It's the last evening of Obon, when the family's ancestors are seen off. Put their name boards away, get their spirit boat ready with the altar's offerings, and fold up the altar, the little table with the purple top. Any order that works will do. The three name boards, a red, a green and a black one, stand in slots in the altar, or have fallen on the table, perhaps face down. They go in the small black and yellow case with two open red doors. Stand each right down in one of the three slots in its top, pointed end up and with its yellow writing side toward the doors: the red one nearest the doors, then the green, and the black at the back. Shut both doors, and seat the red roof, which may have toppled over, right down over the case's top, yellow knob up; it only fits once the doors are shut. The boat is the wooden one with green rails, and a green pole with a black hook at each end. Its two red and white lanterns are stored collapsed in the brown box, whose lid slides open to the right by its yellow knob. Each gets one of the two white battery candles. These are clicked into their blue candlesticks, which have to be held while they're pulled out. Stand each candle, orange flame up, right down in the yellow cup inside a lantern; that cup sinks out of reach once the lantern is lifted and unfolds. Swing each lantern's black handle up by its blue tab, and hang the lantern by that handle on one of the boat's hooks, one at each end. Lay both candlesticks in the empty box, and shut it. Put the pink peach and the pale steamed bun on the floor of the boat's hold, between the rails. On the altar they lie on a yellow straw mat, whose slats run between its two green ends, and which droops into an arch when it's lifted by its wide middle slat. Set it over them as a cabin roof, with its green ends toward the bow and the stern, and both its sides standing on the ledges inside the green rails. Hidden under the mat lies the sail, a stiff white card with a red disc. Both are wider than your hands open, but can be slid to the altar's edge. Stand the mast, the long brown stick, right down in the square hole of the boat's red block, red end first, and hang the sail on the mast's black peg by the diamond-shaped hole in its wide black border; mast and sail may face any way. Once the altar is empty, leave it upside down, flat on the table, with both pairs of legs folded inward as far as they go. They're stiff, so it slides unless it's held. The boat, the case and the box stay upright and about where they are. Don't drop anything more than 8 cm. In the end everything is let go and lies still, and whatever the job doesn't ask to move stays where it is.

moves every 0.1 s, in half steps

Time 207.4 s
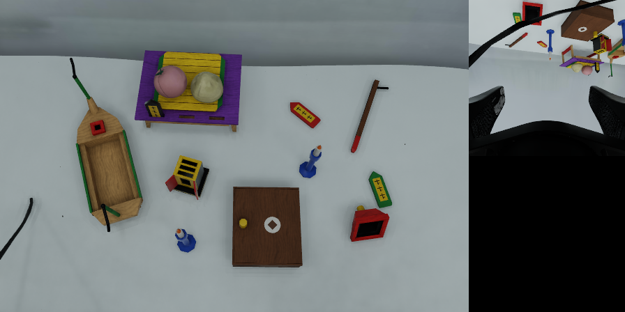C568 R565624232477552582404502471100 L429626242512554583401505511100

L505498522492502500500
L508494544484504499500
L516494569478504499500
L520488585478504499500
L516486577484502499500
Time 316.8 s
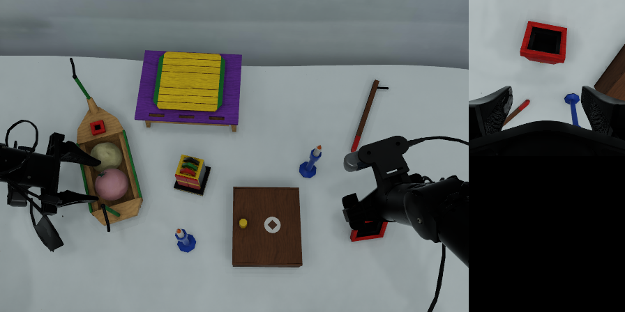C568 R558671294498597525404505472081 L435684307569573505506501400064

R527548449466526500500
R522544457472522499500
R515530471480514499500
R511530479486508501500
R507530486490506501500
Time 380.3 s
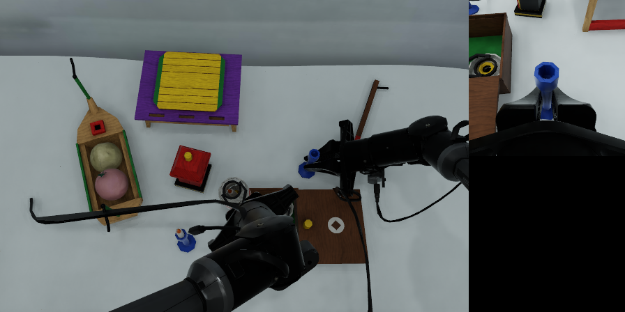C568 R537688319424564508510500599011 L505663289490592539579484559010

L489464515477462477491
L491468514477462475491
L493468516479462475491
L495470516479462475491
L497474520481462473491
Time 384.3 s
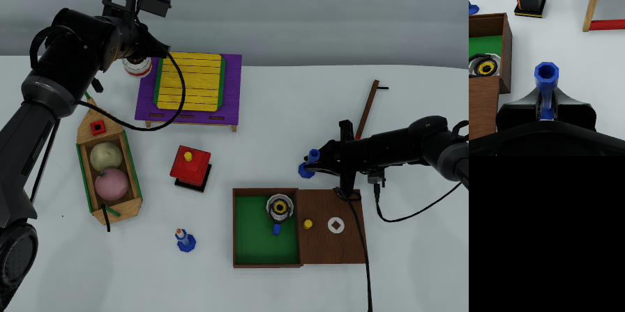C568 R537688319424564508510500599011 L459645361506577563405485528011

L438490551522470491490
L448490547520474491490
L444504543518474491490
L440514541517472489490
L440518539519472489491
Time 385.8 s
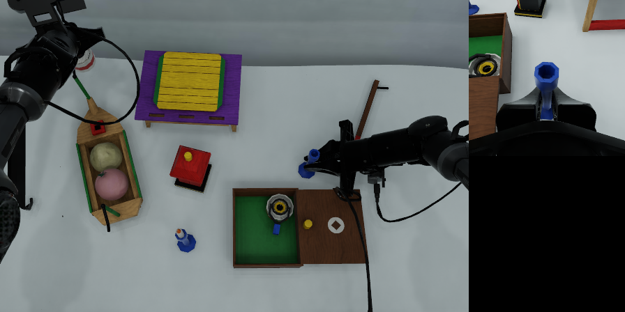C568 R537688319424564508510500599011 L421660373479564573404500472010

L497496488504500498491
L501492484
L501480486506498500491
L503472488506500500491
L505472488506500500491
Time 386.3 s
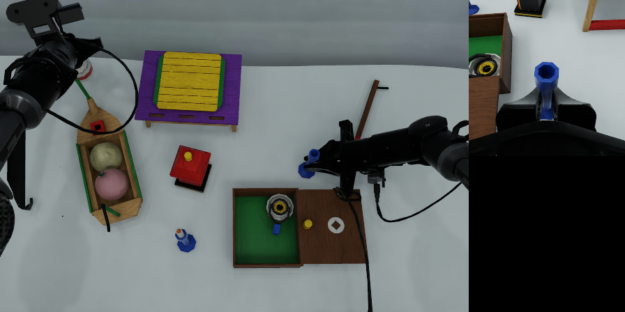C568 R537688319424564508510500599011 L420663369477565572405500470010

L509474490506502500491
L510476496506502500491
L512476501506504500491
L510476503506504500491
L510476503506504500491
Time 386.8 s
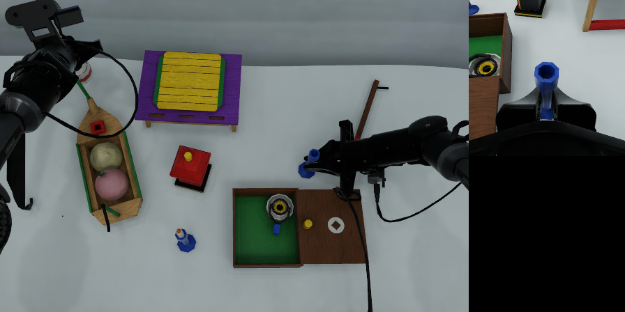C568 R537688319424564508510500599011 L420663368476565572405500469010

L510476503506504500491
L508480504
L506486502
L502496500
hold
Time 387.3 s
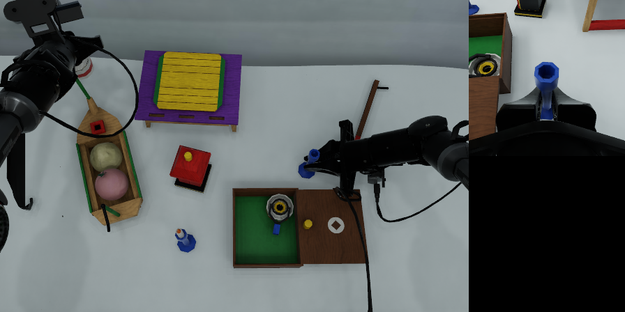C568 R537688319424564508510500599011 L421660368478563574404501471010

hold
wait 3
L502500494
L503498488
L503498488
L505496488
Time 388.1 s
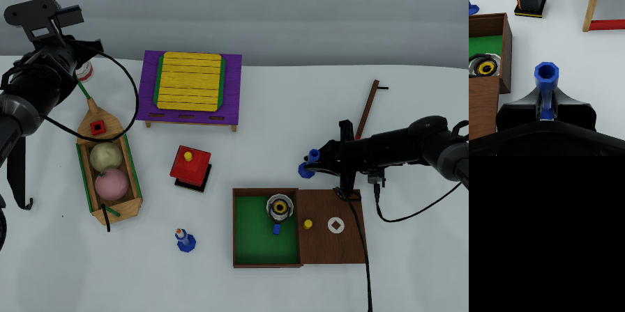C568 R537688319424564508510500599011 L421660366478564574404501470010

L505496488
L505498488
L505498488
L507498486
L505498486
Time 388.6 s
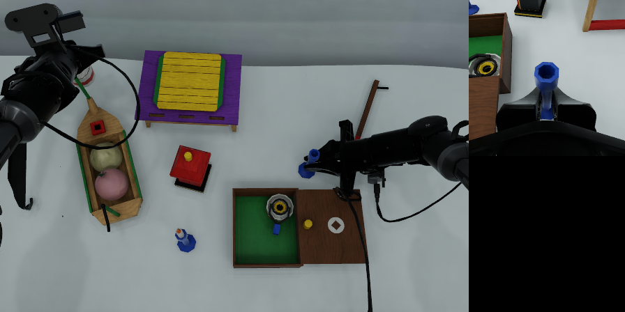C568 R537688319424564508510500599011 L423660364478563574404501470010

L505502488
L503506490500498500491
L504506492
L502508494
L500512496498500500491
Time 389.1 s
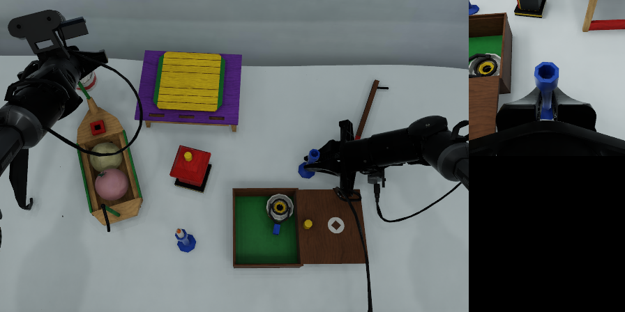C568 R537688319424564508510500599011 L423661362477563574405501470010

L500514498
L500518498
L498522496
L498524496496498500491
L498516498
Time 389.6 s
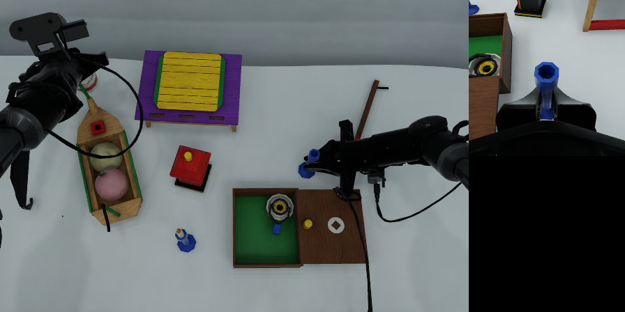C568 R537688319424564508510500599011 L424662362478563574404501471010

L498506500498498500491
L498500500
hold
hold
L496502500
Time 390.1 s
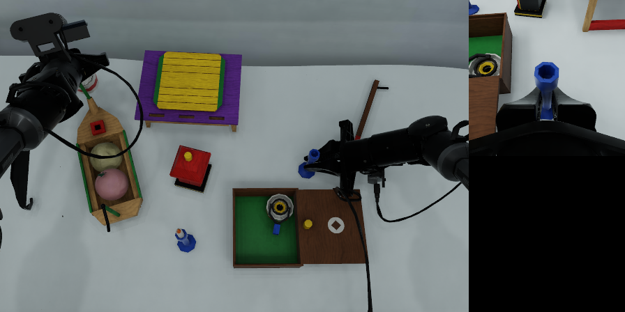C568 R537688319424564508510500599011 L424662362478563574404501471010

L496502500
hold
hold
L498500502500500502516
L498500502500500502516
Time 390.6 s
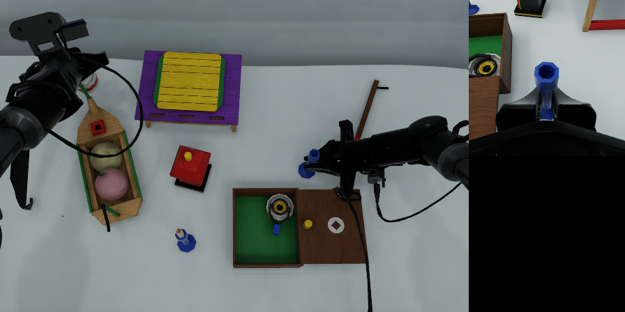C568 R537688319424564508510500599011 L424662362478563574405502470018

L498502500500500502513
L498504500
L498504498
L500504498
L500504498
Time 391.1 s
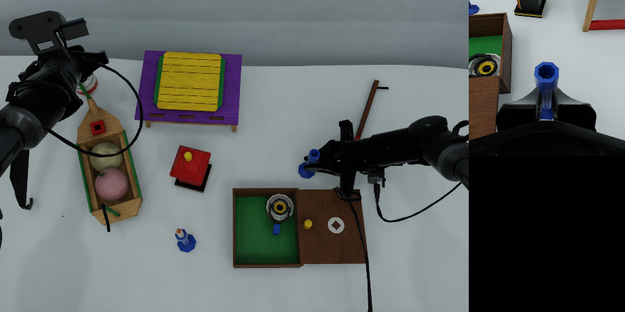C568 R537688319424564508510500599011 L424661362478563574405501470025

L500506498
L500506498
L500504498
L500504498
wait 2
R498480500506496496490 L499490484
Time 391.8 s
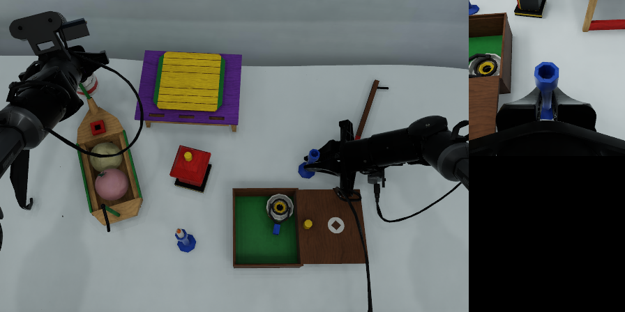C568 R537688319424565508510500600011 L424662362478563574405501470025

R494460500510494494490 L501478472498498502500
R484454501521488487490 L506464462
R474456503531482482490 L510448461
R464470504539478478490 L513456475
R460480506541476476490 L511470489506500498500
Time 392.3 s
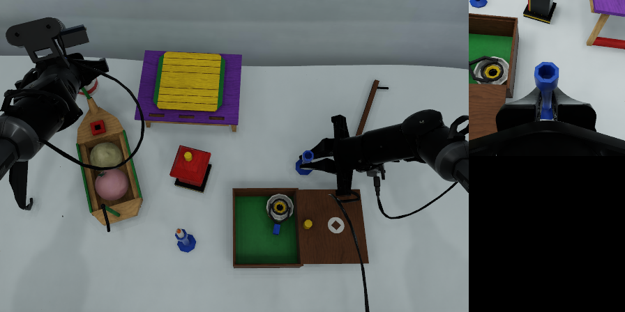C568 R534683317429570509500488599011 L425658355477564573405500470025

R458486508543476476490 L506482498
R458486510543478478490 L502488498
R458488510545478478490 L502486500
R458486510545478478490 L502484502
R456486510547478478490 L502486502
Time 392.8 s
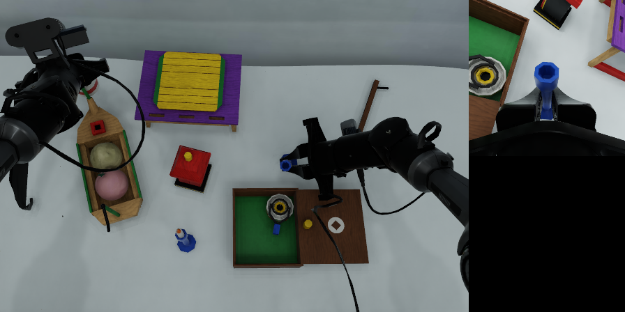C568 R525682317438577516479464591011 L425657355476564573405500469025

R456484510547480478490 L502490502
R456484510547480478490 L500496500
R454482510545482478490 L500498500
R454478508545482478490
R456478506545482478490
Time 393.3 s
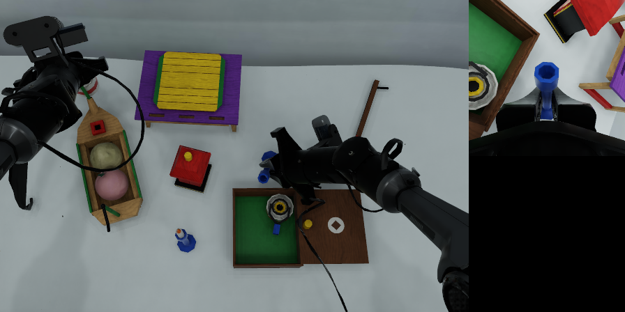C568 R515682315447580528458446573011 L425656355476563574405501469025

R458476500545482476490
R458474498545484476490
R461472490545484474490
R463472486545484474490
R471472479543484472490
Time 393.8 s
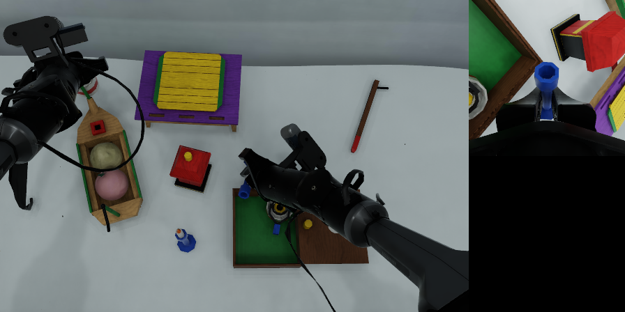C568 R506680311456579542438439549011 L425656355476563574405501469025

R477472475541486470490
R489472471538486468490
R498472468538486466490
R506472468536486464490
R510472467534486462490
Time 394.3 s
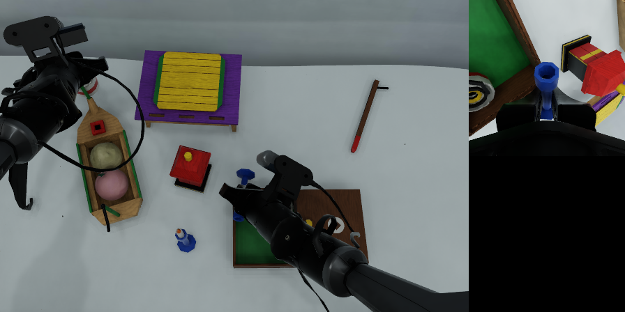C568 R503678301467577554419447526011 L425656355476563574405501469025

R512474467532486462490
R514476467532484462490
R515482471532482462490
R513486475530482464490
R507484488525486475490
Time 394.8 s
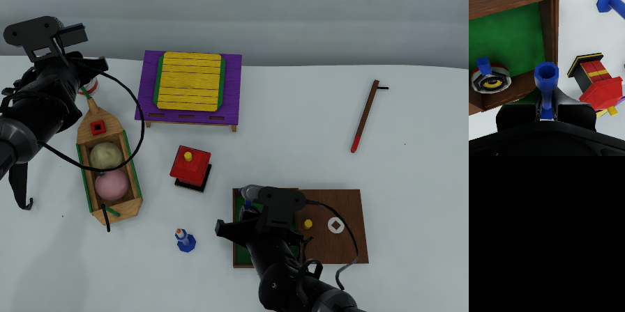C568 R505678292478573564405468505011 L425656355476563574405501469025

R504490500517492485490
R502496506514496493490
R502502508510498496490
R500510506508500496490
R500510506508500496490
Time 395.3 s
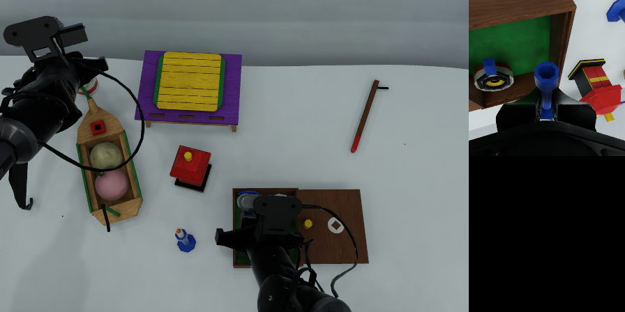C568 R505680291480572567404473500011 L425656355476563574405501469025

R500510506508500496490
R500506508508498498490
R500500508508500498490
R500496508508500500490
R502492508508502500490
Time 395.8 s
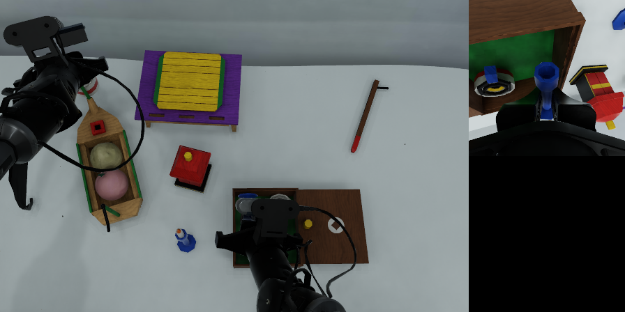C568 R505682291480571567403475498011 L425656355476563574405501469025

R500490508506502500490
R500490508506502500490
R500492508506500500490
R500492508
R500494504
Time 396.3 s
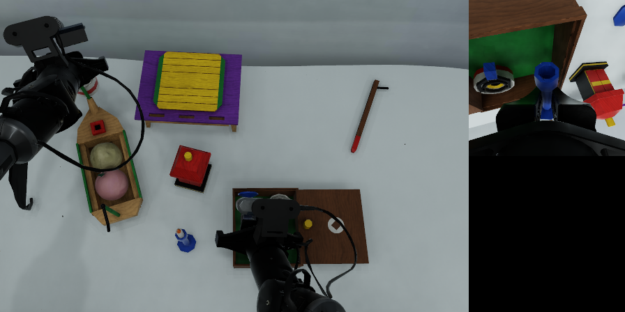C568 R505682291480570569403475498011 L425656355476563574405501469025

hold
hold
hold
hold
R504514504500502500490
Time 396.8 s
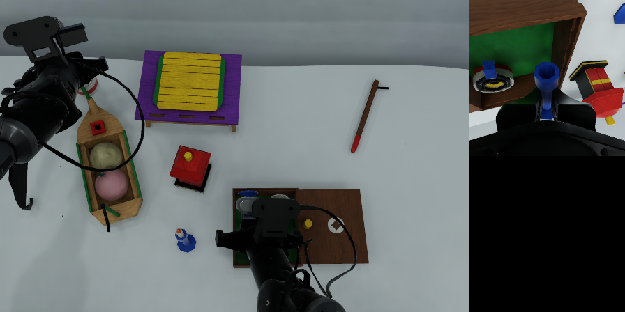C568 R505681292480569569403475498011 L425656355476563574405501469025

R508528508
R504538510
R501538512502502502490
R501524512
R499518512
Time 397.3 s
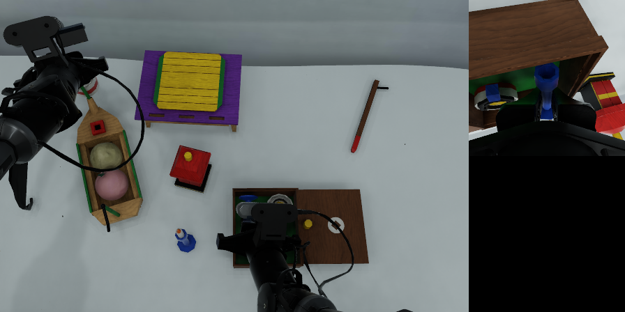C568 R506688292480570569403475498011 L425656355477563574405501469025

R499514512
R501516512
R501516510
R501512510
R502508506
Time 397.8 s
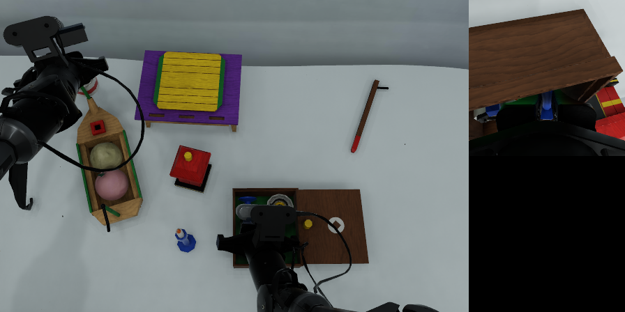C568 R505692292480569569403475497011 L425656355477563574405501469025

R502506500500500500490
hold
R504502500
R504502502
R506502502
R506502502
R506502502
R504502500
hold
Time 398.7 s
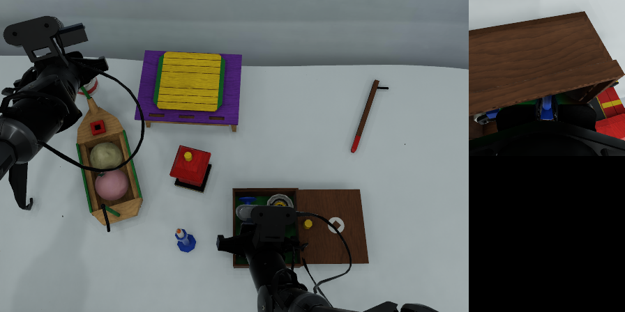C568 R505692292480569569403475497011 L425656355477563574405501469025

R502502500500502498514
R502500502500502498512
R502500502500500498509
hold
hold
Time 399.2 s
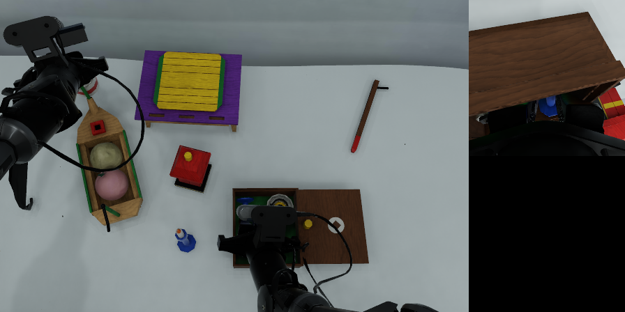C568 R506692292481569569403475497021 L425656355477563574405501469025

hold
R503476482 L511500489494508504500
R506454462502500502500 L521500481488514509500
R508454462 L523502481488514509500
R504448468508490500500 L535504470485522515500
R501442476516480495500 L540504458481528519500
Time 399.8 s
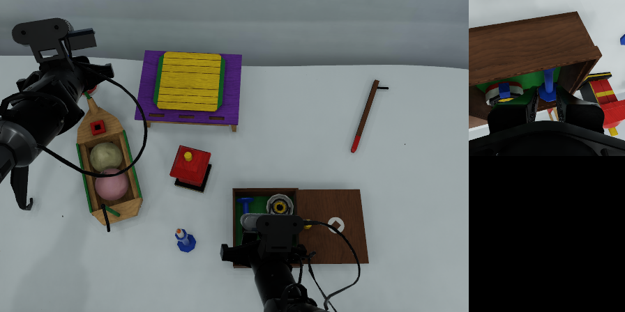C568 R508685287480568570403476495021 L430655352481566572402494480025

R494446490522470493500 L546506450477534523500
R484454501524462495500 L547506446475534523500
R474468505524456497500 L547508444475534523500
R470476504522454499500 L545508442475536521500
R464480504520454501505 L543508440475538521500
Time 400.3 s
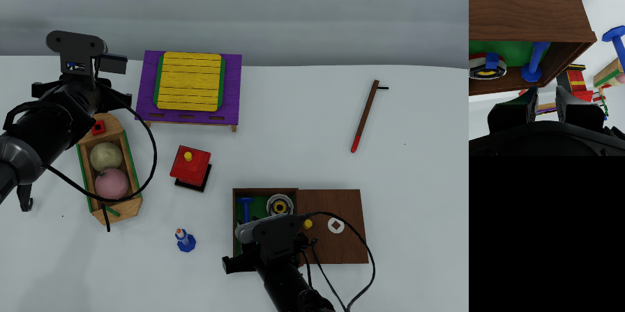C568 R504679286462558572408482466022 L440655341488574566403478507025

R462486502518454501505 L543508438475538519500
R464490498516452501505 L541510438475538519500
R466494494516452503500 L541510438477538517500
R467498490514452505500 L539510438477540515500
R467498488514452505500 L539510436477542515500
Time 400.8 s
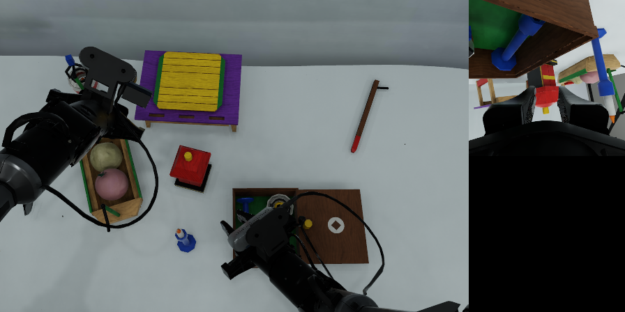C568 R498677287442550564422486439027 L447655331496582557410471534025

R469500486514452505505 L539510436477542513500
R469498484514452507505 L539510436477542513500
R471496483514452509505 L537510436477542511500
R471496479512452509500 L535510434476544509500
R473496477512452507500 L533510434476544507500
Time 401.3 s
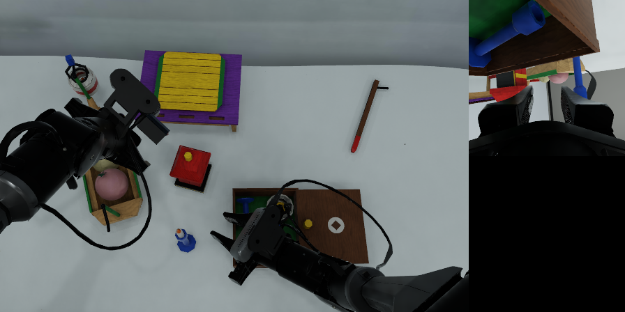C568 R493678284420542543449492414033 L456655319506590544429472565025

R475498475514450507500 L533510434476544505500
R473502471516452507500 L533510434478546505500
R468504470516452507500 L533510432478546503500
R453510474512462505500 L533510432480546501505
R439516481510472503500 L533510432480546501505
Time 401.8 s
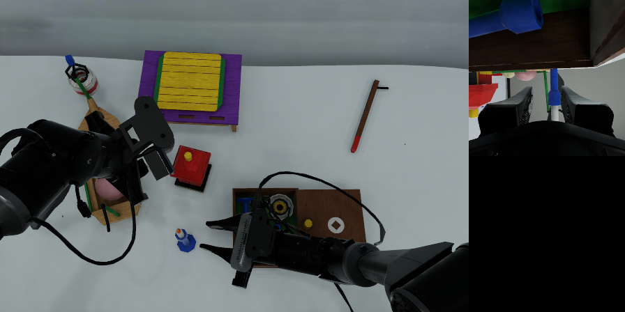C568 R487679281409535521477499403033 L462656307516594529454481587028

R455512490504484502500 L531510432480546499500
R473506489502492502500 L531510432480548499500
R490502493 L529510430480548497500
R496502494 L531510430480548495500
R496500494 L531512430482548495500
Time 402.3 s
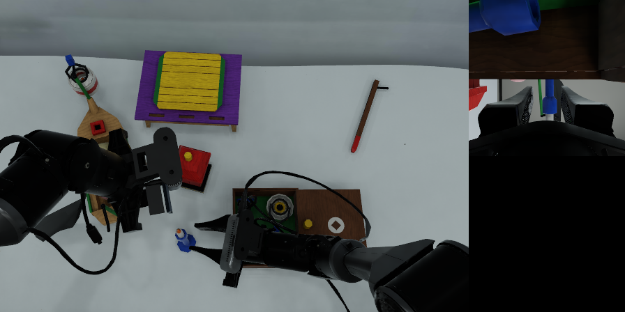C568 R483681280408534518481500402033 L468656296525596513484491598029

R496500494 L531514430482548495500
R496498496 L531520432484546495500
R496498498 L529524438486540495500
R498498498 L525524447486534495500
L520526461488522497500
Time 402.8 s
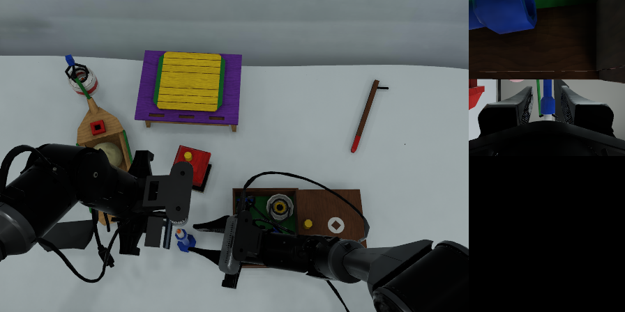C568 R482681280408534517482501402033 L473658286531595500511496599029

L515530471490514499500
L511534475490508501500
L509534480492506500500
L509532486492506500500
L509532488494504500500
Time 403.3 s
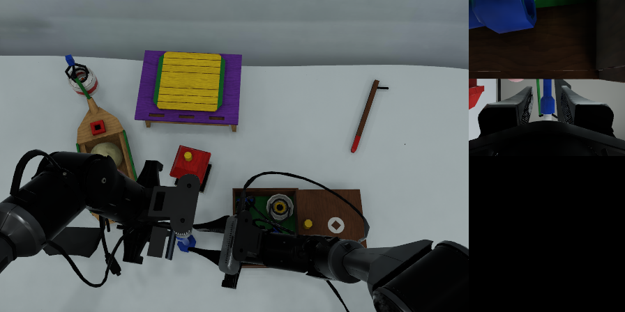C568 R482681279407534517482501402033 L475662283532595496516499599029

L509532488494504500500
L507528488494504500500
L505522490494502500500
L503516490494502502500
L501516490494500502500
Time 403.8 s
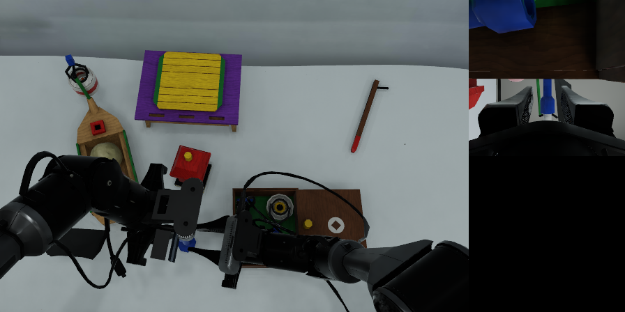C568 R482681279407534517482501402033 L476664283532595495517499598029

L501514490494500502500
L502514492494500502500
L502512492
L500508494
L500504496
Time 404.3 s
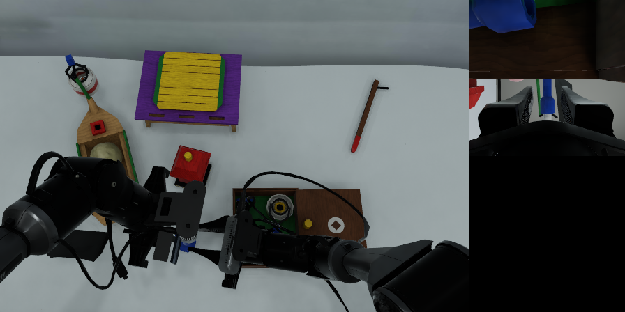C568 R482681279407534517482501402033 L476665282531595493518501598029

hold
hold
hold
R488504505498500500500 L504512500
R478508509496502500500 L506524500
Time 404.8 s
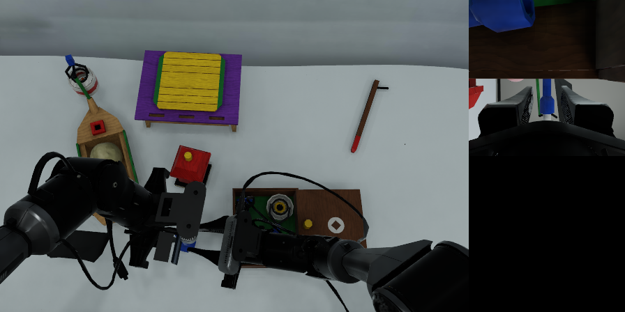C568 R482681279407533517482500402033 L476666281531595493518502598029

R477510511 L506526500
R478514509 L508524500
R483514511 L508518502
R485514513 L508516502
R485514513 L506516502
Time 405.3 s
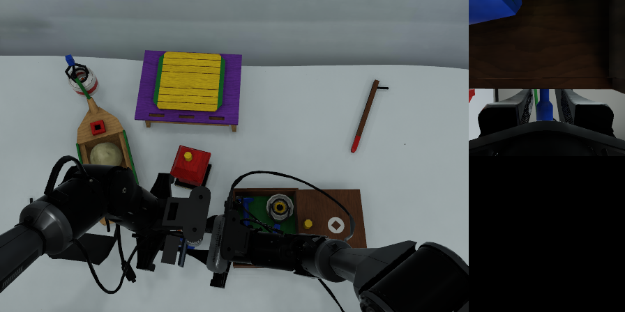C568 R477681280407533516483499401033 L478671281531595492517502599029

R487514513 L506516502
R491514510 L504510502
R496512508 L504504502
R500510506502502496467 L502500502500502498470
R500508506504500496467 L502500502500502498470
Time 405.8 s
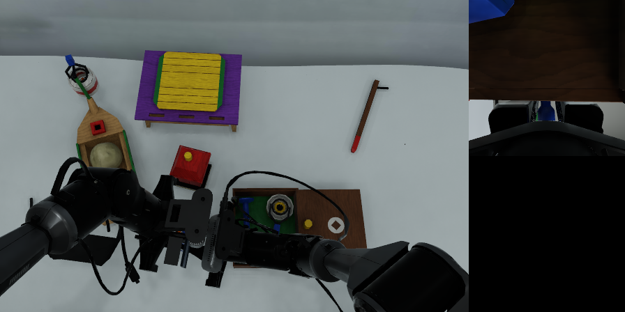C568 R475682280407533516483499401020 L478673281531595492517502599016

R500510506502500496481 L502500502500502500484
R500508504502500496484 L500498504502502500491
R500508504502500496484 L500498504502502500491
R500508506502500496484 L500498504502502500491
R500508506
R500508504
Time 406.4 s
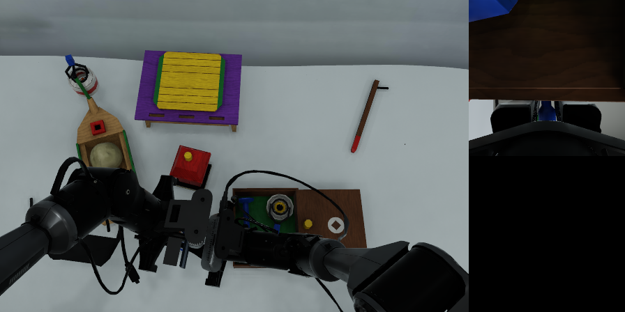C568 R475682280407533516483499401017 L478673281531595492518502598010

R502508504
R502508502
R502508502
R502508502
R502508502 L502478502
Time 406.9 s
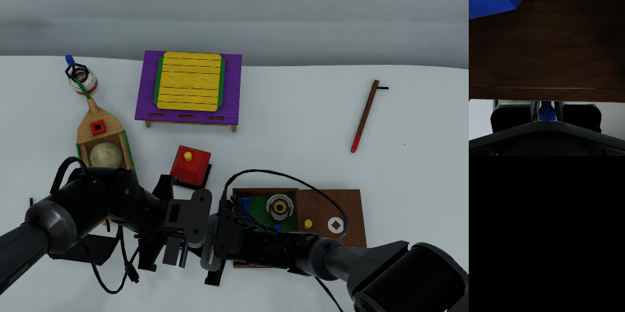C568 R475682280407533516483500401017 L478673281531595492518502598010

R502506500 L502456504502500500491
R504508500 L502444504
R506508496 L504434502
R504506496 L502434500
R504506496 L498438498
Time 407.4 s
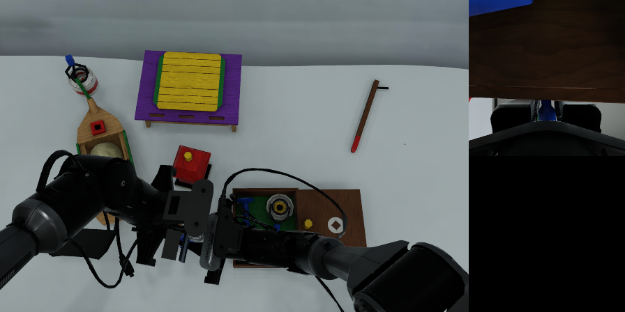C568 R475682281407533516483501401017 L479664282531595494518501598010

R504506496 L494466494
R504506496 L496488492
R504506496 L496500492498500500491
R504506498 L496500494
R504506496 L494500494
R504506498 L494500494
R502504498 L494500494
L494500494
L494500494
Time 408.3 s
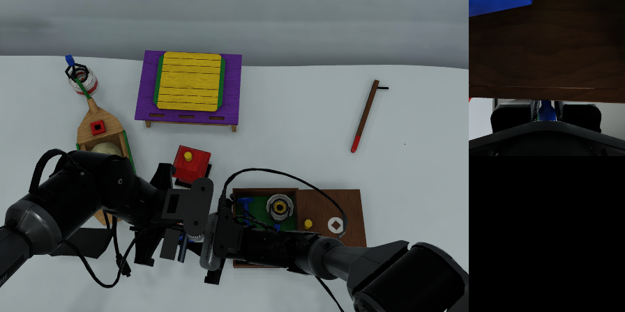C568 R475682281407533516483501401017 L479662282531595493518501598010

L496498496
L498496498
L498496498
hold
hold
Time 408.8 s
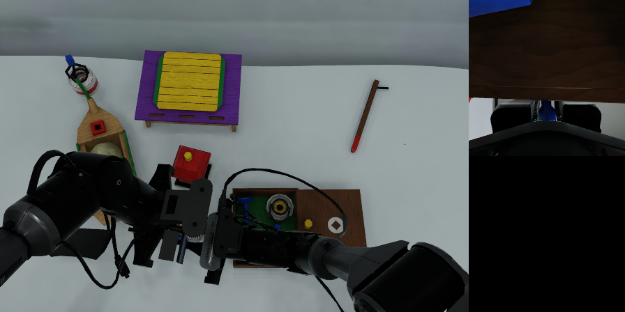C568 R475682281407533516483501401017 L479662281531595493518501598010

hold
hold
hold
R500494500500500500514
R502486500500500500514
R500486500500500500512
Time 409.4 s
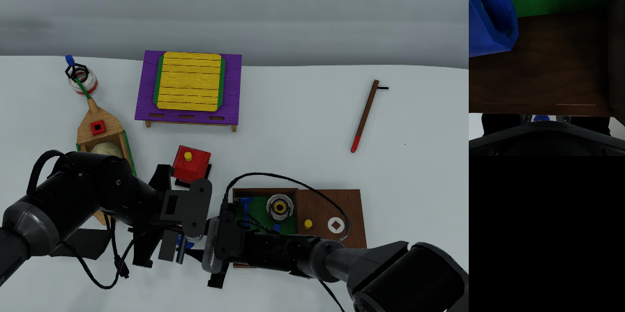C568 R477686279409538516482499402029 L479662281531595493518501598010

R490470508504500506500
R485458513509500512500
R485456511509498512500
R485456511509498514500
R483454511509498514500
R485458511509498512500
